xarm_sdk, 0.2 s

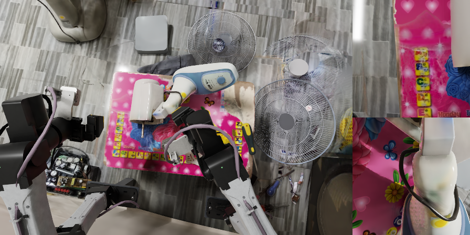R 288 -18 520, 36 44 -82, 64 53 56, 82. L 272 276 609, 44 -3 -90, -3 -100 2, 94. Camera 224 -20 1219, 12 4 -99, 12 -99 -3
right.set_servo_cartesian([288.1, -18.2, 520.2, 145.8, -5.0, 133.0])
right.set_gripper_position(746)
left.set_servo_cartesian([271.7, 275.8, 609.0, 178.5, -26.4, -0.8])
left.set_gripper_position(850)

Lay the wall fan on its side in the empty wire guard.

right.set_servo_cartesian([289.7, -9.7, 531.0, 143.9, -5.2, 134.6])
right.set_gripper_position(741)
